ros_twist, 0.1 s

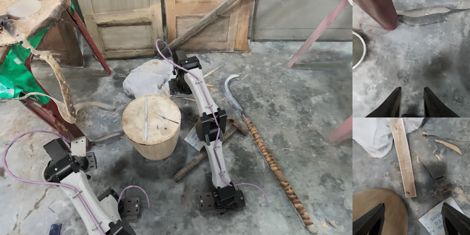R 479 -80 204, 24 16 -96, 12 -98 -13, 63. L 157 314 205, 44 12 -89, 19 -98 -3, 24. Camera -127 -43 968, 52 -1 -85, -6 -100 -2

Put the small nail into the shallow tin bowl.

right_twist: {linear: {x: 0.031, y: 0.035, z: -0.139}, angular: {x: -0.10, y: 0.12, z: 0.13}}
right_gripper: {position: 0.065}
left_twist: {linear: {x: 0.000, y: -0.121, z: 0.076}, angular: {x: -0.08, y: -0.02, z: -0.20}}
left_gripper: {position: 0.024}
